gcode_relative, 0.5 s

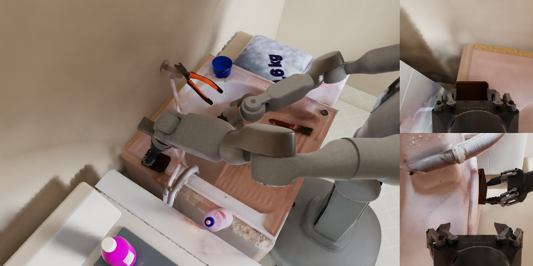R 632 267 31, 65 68 -34, 23 25 94, 88. L 691 410 29, 40 7 -91, 17 -99 0, 60. Camera 248 739 1001, 29 -46 -84, -84 -54 0

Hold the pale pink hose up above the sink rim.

T1 G91 G1 X-0.5 Y0.0 Z0.2 A-0.1 B-0.1 C0.1 S47.5
T2 G91 G1 X0.8 Y-0.9 Z-0.3 A-0.1 B0.1 C0.0 S19.7
